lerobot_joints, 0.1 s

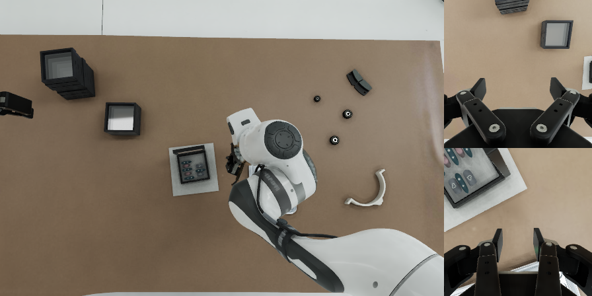R joints 11 20 21 -114 0 145 -39, 542 -46 60, 7 21 -98, 94 -35 0, 40. L joints 1 0 -3 -97 -1 101 1, 581 421 315, 3 -1 -100, 0 -100 1, 88. Camera 427 7 886, 15 -3 -99, 0 -100 3
{"right_j1.pos": 11.2, "right_j2.pos": 20.2, "right_j3.pos": 20.5, "right_j4.pos": -114.1, "right_j5.pos": 0.5, "right_j6.pos": 144.5, "right_j7.pos": -38.8, "right_grip.pos": 46, "left_j1.pos": 0.9, "left_j2.pos": 0.1, "left_j3.pos": -3.4, "left_j4.pos": -96.9, "left_j5.pos": -0.7, "left_j6.pos": 100.6, "left_j7.pos": 0.9, "left_grip.pos": 100}

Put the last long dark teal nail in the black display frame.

{"right_j1.pos": 1.0, "right_j2.pos": 17.1, "right_j3.pos": 27.0, "right_j4.pos": -119.6, "right_j5.pos": 11.5, "right_j6.pos": 146.1, "right_j7.pos": -63.6, "right_grip.pos": 45, "left_j1.pos": 0.9, "left_j2.pos": 0.1, "left_j3.pos": -3.4, "left_j4.pos": -96.9, "left_j5.pos": -0.7, "left_j6.pos": 100.6, "left_j7.pos": 0.9, "left_grip.pos": 100}
